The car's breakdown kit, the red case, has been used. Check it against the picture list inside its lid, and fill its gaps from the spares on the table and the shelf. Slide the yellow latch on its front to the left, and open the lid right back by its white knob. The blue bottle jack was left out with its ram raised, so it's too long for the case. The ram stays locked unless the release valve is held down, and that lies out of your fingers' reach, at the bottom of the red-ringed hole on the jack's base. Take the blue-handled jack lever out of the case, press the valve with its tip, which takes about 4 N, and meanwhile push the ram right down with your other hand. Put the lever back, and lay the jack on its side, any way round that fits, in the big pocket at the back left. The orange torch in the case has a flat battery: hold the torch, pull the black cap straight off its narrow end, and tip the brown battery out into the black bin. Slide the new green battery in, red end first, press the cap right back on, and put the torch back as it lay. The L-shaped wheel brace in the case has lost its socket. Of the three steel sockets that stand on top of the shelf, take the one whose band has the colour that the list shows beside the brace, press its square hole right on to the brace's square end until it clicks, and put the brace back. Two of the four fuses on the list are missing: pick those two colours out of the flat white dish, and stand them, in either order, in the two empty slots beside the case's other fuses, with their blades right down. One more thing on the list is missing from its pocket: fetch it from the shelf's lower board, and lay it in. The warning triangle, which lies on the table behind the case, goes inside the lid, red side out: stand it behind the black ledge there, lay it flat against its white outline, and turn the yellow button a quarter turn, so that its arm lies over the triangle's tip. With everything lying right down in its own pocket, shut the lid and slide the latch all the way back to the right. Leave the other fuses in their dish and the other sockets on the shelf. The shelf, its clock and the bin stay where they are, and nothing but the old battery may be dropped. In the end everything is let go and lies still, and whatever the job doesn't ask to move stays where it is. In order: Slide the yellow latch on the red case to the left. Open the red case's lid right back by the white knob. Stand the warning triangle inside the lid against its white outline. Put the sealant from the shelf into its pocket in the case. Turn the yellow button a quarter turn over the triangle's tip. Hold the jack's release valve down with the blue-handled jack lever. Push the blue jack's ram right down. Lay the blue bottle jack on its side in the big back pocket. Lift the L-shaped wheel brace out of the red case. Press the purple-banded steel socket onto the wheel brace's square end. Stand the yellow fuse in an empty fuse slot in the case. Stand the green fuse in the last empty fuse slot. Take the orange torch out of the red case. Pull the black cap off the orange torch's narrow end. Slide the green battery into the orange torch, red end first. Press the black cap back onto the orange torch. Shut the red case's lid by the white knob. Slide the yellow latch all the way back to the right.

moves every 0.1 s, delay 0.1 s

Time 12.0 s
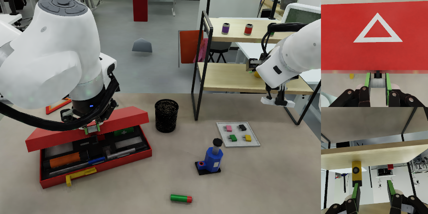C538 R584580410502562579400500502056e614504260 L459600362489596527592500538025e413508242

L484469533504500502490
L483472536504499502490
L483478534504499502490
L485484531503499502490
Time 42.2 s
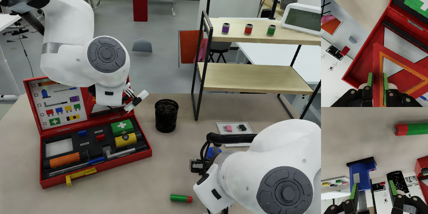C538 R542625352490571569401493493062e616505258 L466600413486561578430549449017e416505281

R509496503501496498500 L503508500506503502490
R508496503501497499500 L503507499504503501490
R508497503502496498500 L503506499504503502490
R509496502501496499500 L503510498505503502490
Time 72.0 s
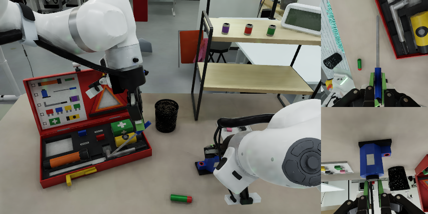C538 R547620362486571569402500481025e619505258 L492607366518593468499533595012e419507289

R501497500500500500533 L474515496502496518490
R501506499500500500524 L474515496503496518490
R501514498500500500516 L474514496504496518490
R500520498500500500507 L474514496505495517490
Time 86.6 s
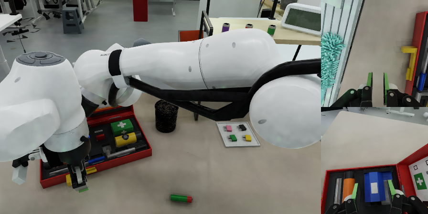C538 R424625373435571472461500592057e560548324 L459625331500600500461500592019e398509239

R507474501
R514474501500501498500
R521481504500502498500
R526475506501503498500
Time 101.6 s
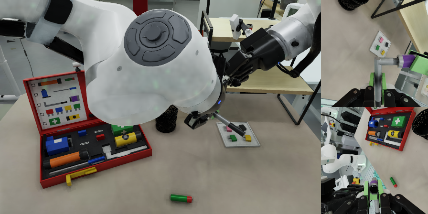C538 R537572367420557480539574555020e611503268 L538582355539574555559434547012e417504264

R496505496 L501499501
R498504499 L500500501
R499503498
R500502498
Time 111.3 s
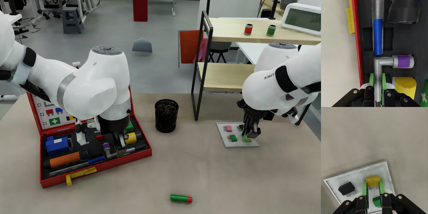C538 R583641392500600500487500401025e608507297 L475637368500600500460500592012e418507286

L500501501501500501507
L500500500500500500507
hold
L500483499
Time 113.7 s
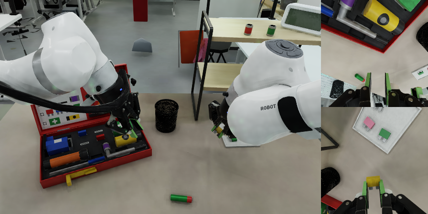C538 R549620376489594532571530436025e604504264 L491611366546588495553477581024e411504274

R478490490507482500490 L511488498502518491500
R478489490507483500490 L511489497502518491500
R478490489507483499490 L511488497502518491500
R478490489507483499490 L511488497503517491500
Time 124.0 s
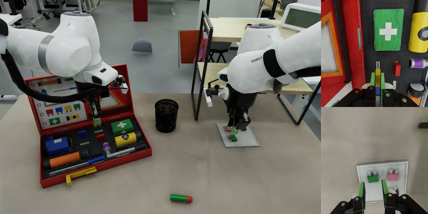C538 R570630392500600500492500600036e603507295 L452626393500600499539499408008e416508293

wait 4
R501511499500496500500
R502520498500493500500
R502518498500495500500
R501514500 L500505500
R500511500 L500510500
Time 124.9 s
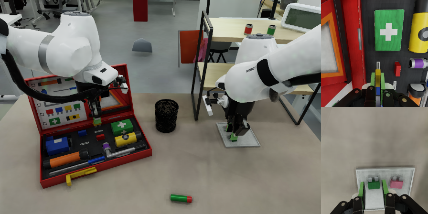C538 R570637391500600500485500599036e601508297 L452626393500600499539499408008e416508293

R500515500 L500512500501500500492
R500511500 L500507499
R499502499 L500505499
L500505499
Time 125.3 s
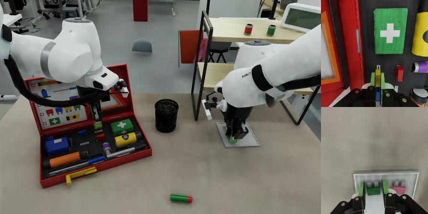C538 R570641391500600500485500599036e599508299 L452630393500600500539500408008e417509294

R500500499 L500508499
L500509499
L500506499
R500500499500500500464 L500506500
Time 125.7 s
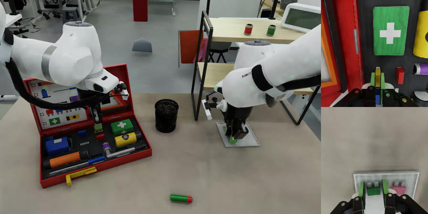C538 R570641391500600500485500599036e599508299 L452633393500600500539500408008e417509295

R500501499500500500464 L500505500
R500501499500500500467 L500504500
R501501499500500500475 L500503499
R501501499500500500475
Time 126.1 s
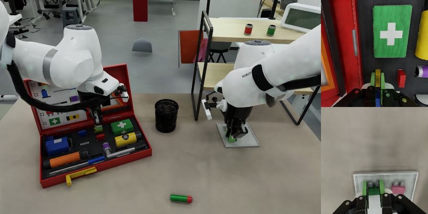C538 R570641391500600500485500599025e599508299 L452634393500600500539500408008e417510296

R500502499500500500475
hold
hold
hold
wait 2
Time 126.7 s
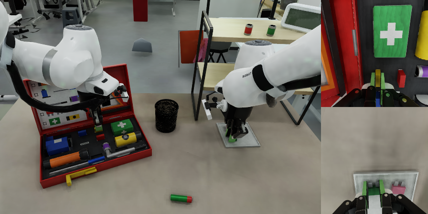C538 R570641391500600500485500599025e600508298 L452634393500600500540500408008e417509296

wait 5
R500486500
R500471500
R500470501
R492476500502495499490
R484484501505490497490
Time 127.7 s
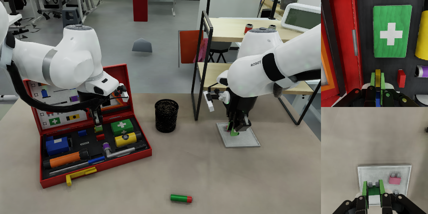C538 R570632391500600500482500598025e604506294 L452634393500600500540500408008e417509296

R473483500507487496490
R474485498507486496490
R475491498507486496490
R473491498507486497490
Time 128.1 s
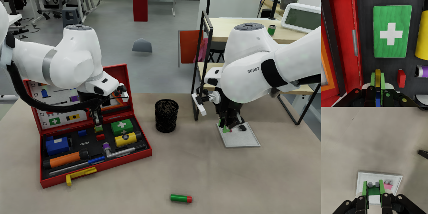C538 R558627389504599510462492592025e605505291 L452634393500600500540500408008e417509296

R474489497507486497490
R475489497507486496490
R474490497507486496490
R474490497507486496490
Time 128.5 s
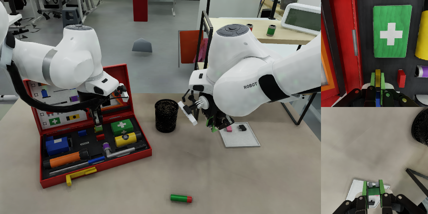C538 R549624387506598519445487582025e604505289 L452634393500600500540500408008e417509296

R474489497507486497490
R474489496507485497490
R474490495507485497490
R474491495507486496490
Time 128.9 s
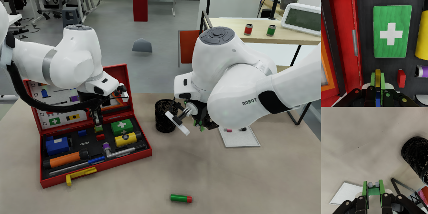C538 R536620384505595531425483564025e604505287 L452634393500600500540500408008e417509296

R474490496507486496490
R473490496507486497490
R473490497507486497490 L500501499500500500514
R474490496506486496490 L500500499500500500512
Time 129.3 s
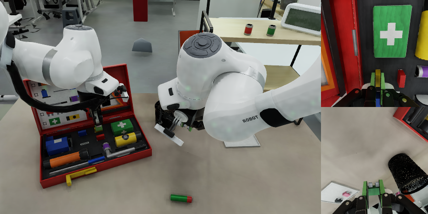C538 R526618381502591541412482545025e602505286 L452634393500600500540500408008e417509296

R473490496506486496490 L500500499500500500511
R472490497507486497490 L501497502
R474491498507486497490 L500482501
R475492497506487497490 L500468500
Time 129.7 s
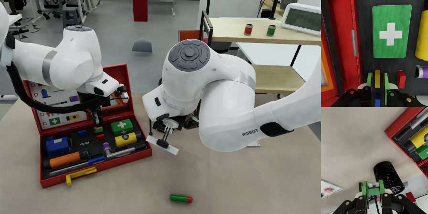C538 R515615378497587548404484523025e601505286 L452633393500600500540500408019e417509295

R483493499504492498490 L499470499
R482493499504491498490 L506475494495500498505
R480492499505489497490 L513478490489499495505
R481493499504491498490 L513476493490500495500
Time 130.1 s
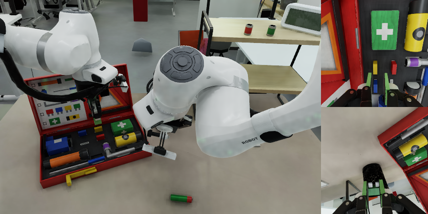C538 R507613376492585553401487507025e599505286 L455622390504600494540493409024e415508292

R481493499505492498490 L512476493490500495500
R479491500506489498490 L516479488487498494500
R481492498504491499490 L515480490489499494500
R482494499504491498490 L513477492489500495500
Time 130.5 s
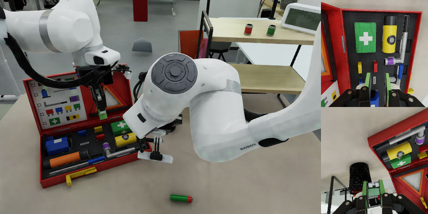C538 R500611374487582556401489493025e597506286 L460612386512597479540475412024e416509294

R479492500505489497490 L516478487486499493500
R480493499504492498490 L514480491488499494500
R481493499504492498490 L513478494490499495500
R480491500505489498490 L515478488488499494500
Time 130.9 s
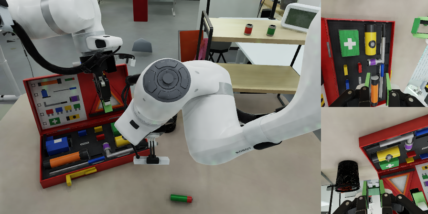C538 R493609373483579558402494479025e595506286 L466604382521591464539458418024e417510298

R481492499504491499490 L515478489489499494500
R482493500504492498490 L508485496489499495500
R481491500505491498490 L505492496489499494500
R480492499504491498490 L505492498489499494500
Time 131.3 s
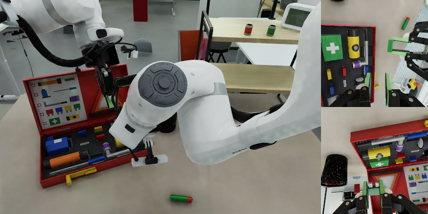C538 R485607371476577560407499464025e593507287 L471598378530581450535442427024e418512302

R489495502502495499490 L502495500494499497500
R491495503502497500490 L501495499495500498500
R491495501502496500490 L502496498495500498500
R489494501503496499490 L501497499494499497500
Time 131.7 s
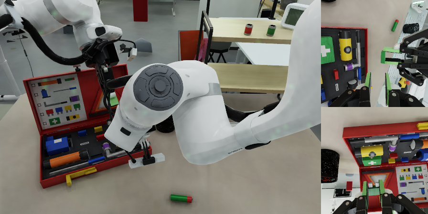C538 R481606371473575560409501458025e591507287 L472596378534575443533434433024e418515307

R490494501502496499490 L501498501495499498500
R491495501502497499490 L501496500496500498500
R492495502502497500490 L501496500496500498500
R491495502502497500490 L501497499495500497500
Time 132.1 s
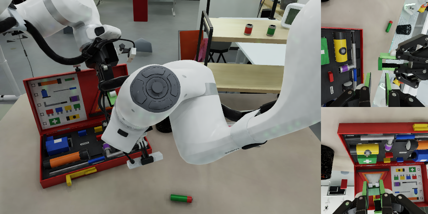C538 R479605370471575560412504453025e590507287 L472595378537570439531429437024e418516310

R493495502 L500498500497500498500
R496496502 L500499501
R498497502
R498497502
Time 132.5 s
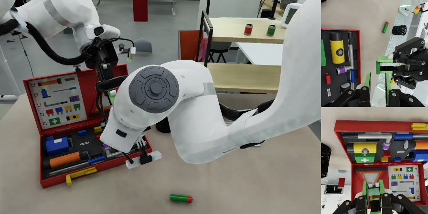C538 R477605370470574560413504451025e590508288 L472595378539568437530426439024e418517311

R499497502
R499497502
hold
hold
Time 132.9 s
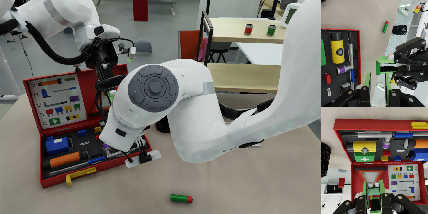C538 R477604370470574560413504452025e590508288 L472595378538568437530427439024e418517311

hold
hold
L503505495
L505508492
L506510491
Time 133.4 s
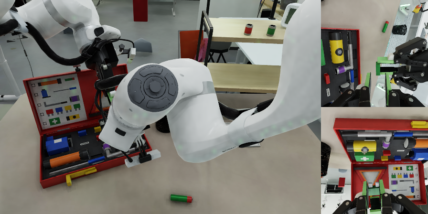C538 R477604370470574560413504452025e590508288 L473597376538568437530427439024e418517311

L505507494500500500500
L504505495
L504505496
L504505496
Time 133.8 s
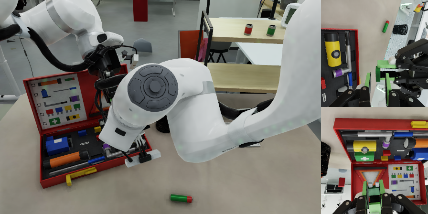C538 R477604370470574560413504452025e590508288 L475599373537568437530427439024e419516309

L504505496
L504504496
L503502498
L501500499
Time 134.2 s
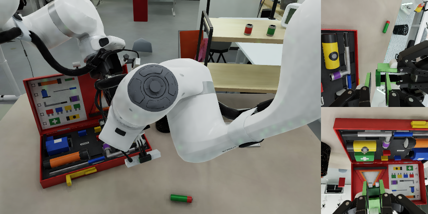C538 R477604370470574560413504452025e590508288 L476601372537568437531427439024e419516309

L501500500499500500475
L501501500499500500475
L501501500500500500478
L501500501500500500486
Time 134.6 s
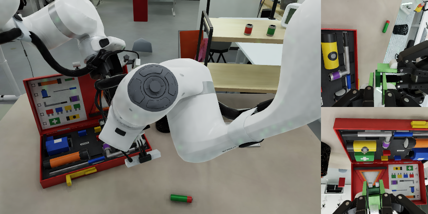C538 R477604370470574560413504452025e590508288 L476601372537568436531426440011e419516309

L501500501500500500492
L501500500500500500492
L501500500500500500492
R500500499500500500514
R500500499500500500511
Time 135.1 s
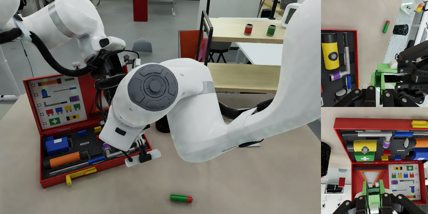C538 R477604371470574560413504452025e590508288 L476601372537568437531427440008e419516309

R500500499500500500511
R501500499
R506488491
R510477482
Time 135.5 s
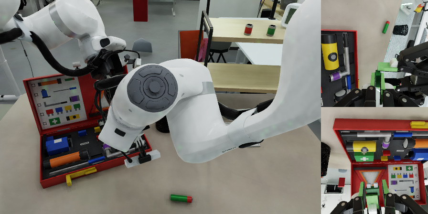C538 R477603370470574560413504452036e591507287 L476601372537568437531426440008e419516309

R509480484
R506492483 L493499505503500501492
R502499481 L486498510505501502492
R501496473 L480505508510501505492
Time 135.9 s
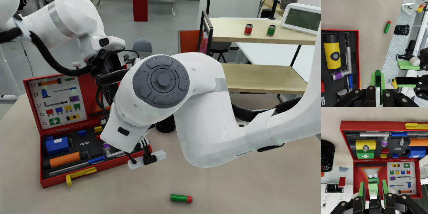C538 R479598363470574560413504452036e597505283 L475601373537570438531428438008e419515308

R502496472 L479514503512502507492
R501501474 L480521499514502507492
R500501474 L480520499513501506492
R502498484 L479519502513501506492
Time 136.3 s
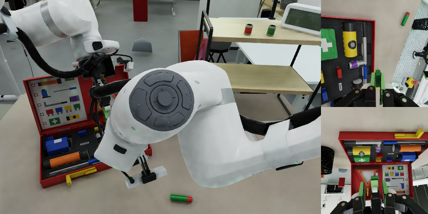C538 R480597351470574560413504451036e601504280 L465607376527584452536445425008e417511300

R502498495 L479518501513502507492
R501500503 L480519501514502507492
L479519500514501507492
L478519500514501507492
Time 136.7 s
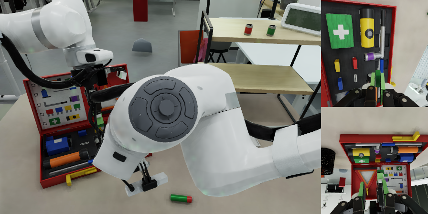C538 R480597349470574560412504452036e602504279 L457615376518593469539464415008e414508292

L480518501513501507492
L489511500508501504492
L490510500507501503492
L489509501507501504492
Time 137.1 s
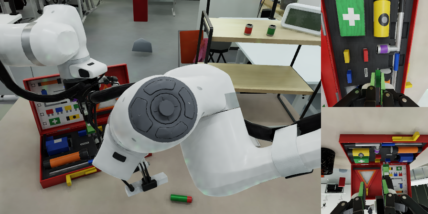C538 R480597349470574560413504452036e602504279 L451620377510598481539479411008e412506285

L487511500508500505492
L492507499505500503492
L494504501505500502492
L494504500505501502492
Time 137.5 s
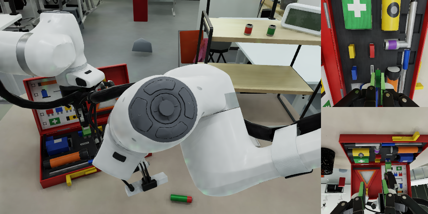C538 R480597349470574560413504452036e602504279 L447624378506599489540488409008e411505282

L493506499506501503492
L494505499505500503492
L494505501505500503492
L494504501505500503492
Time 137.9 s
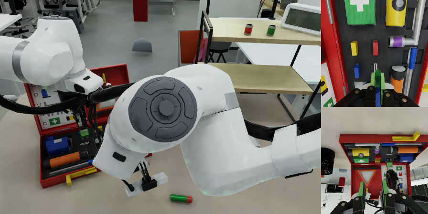C538 R480597349470574560413504452036e602504279 L445626378502600497539496408008e410505280

L495503499504500502492
L498501498
hold
hold
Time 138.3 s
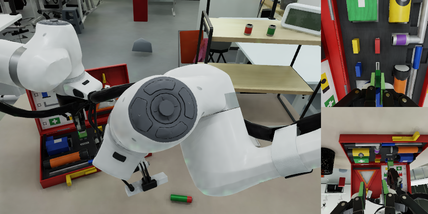C538 R480597349470574560413504452036e602504279 L443627377500600500539500408008e410505279

hold
L499507500
L500512500
L500512501
L500509501
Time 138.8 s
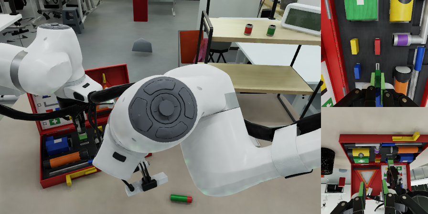C538 R480597349470574560413504452036e602504279 L443630377500600500539500408008e410505280

L500507500
L500509500
L500509501
L500506500
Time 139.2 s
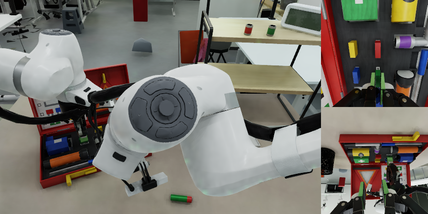C538 R480597349470574560413504452036e602504279 L443633378500600500539500408008e411505282

L500505500
L500506500
L500506500
L500504500
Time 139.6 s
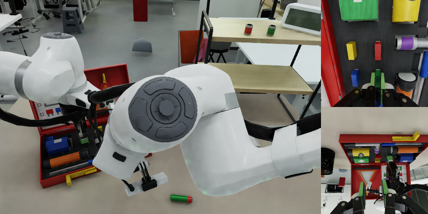C538 R480597349470574560413504452036e601504279 L443634378500600500539500408008e411505283

L500504500
L500504500
L500504500
L500504500
L500504500
L500504500
L500504500
L500504500
L500504500
L500504500
L500504500
L500504500
R493505498495505503500 L500504500
R485510496489511506500 L500504500
R480512495486513506500 L500503500500500500514
R480511496487513506500 L500503500500500500512
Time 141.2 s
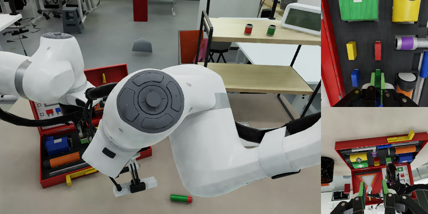C538 R475600348472579554407492463036e597505281 L443634378500600500539500408008e412505283

R484510496487513506500 L500503500500500500511
R485511496487512506500 L500499500
R486511497487512505500 L500482500
R486510498487512505500 L500468499
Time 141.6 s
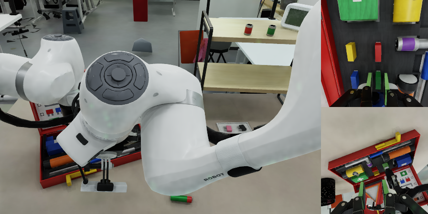C538 R469605347474586544404479484036e590507283 L443634378500600501539501408019e411505282

R491507499491507503500 L500470499
R492506499493506503500 L492476493
R493507498492508504500 L486479489
R490508499490508504500 L481471487
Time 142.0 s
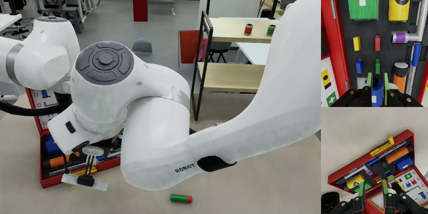C538 R465608346474589536404472499036e585509285 L441622376500600500540500408019e408504274

R490508500491507504500 L480469486
R491507500491507503500 L480473488
R491508498491508503500 L479473489
R493506499494505502500 L485480492
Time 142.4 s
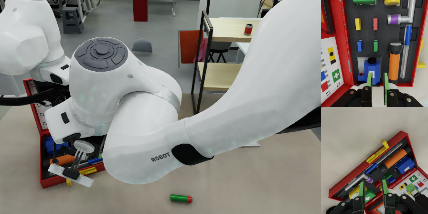C538 R462611346473592527406469514036e581511287 L433610371500600500540501408019e403504264

R494506500494505502500 L484481492
R494507500492507503500 L482480493
R491508502491508503500 L476472491
R493506501494504502500 L484479493
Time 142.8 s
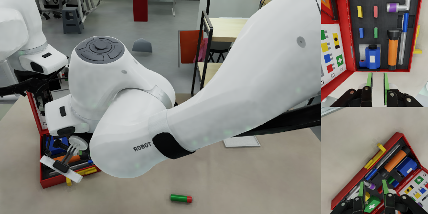C538 R459615347472594521409467527036e578513289 L425601368500600501540501408019e401505256

R492507499491507503500 L485485494
R490511501487511504500 L482486494
R487515506486512504500 L475481492
R485515506486512504500 L475483490
